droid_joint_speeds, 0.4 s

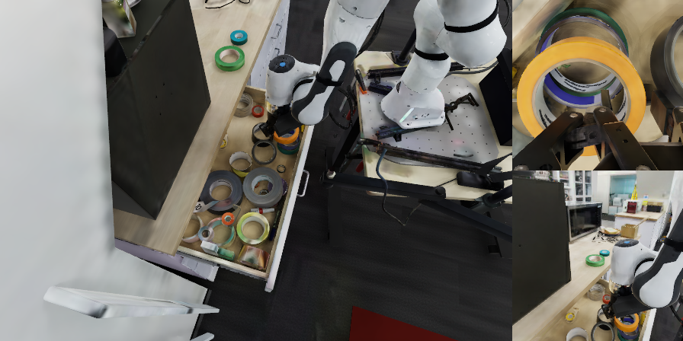R joints 28 28 -11 -139 20 167 54, 451 110 -83, -1 -1 -100, 82 57 -1, 36. Camera 479 715 798, 4 -45 -89, -100 -8 0

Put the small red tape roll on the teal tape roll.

[-0.01, 0.00, 0.01, 0.00, -0.01, 0.00, -0.01, 0.47]
